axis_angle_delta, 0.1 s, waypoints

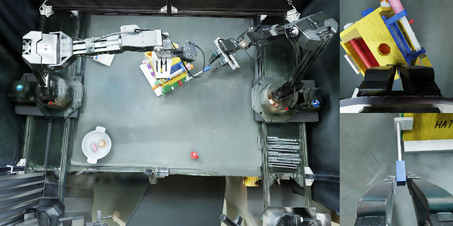R 135 -183 60, -46 73 -50, 85 53 -2, 12. L 73 21 227, 7 -5 -100, -100 -5 -7, 0. Camera -267 -11 1064, 19 0 -98, 2 -100 1

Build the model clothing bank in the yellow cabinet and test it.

right position: -0.5 0.7 0.0; rotation: -0.47 0.48 0.74 0.3; gripper: 0.0
left position: 0.3 0.3 -1.2; rotation: 0.90 0.16 0.39 1.4
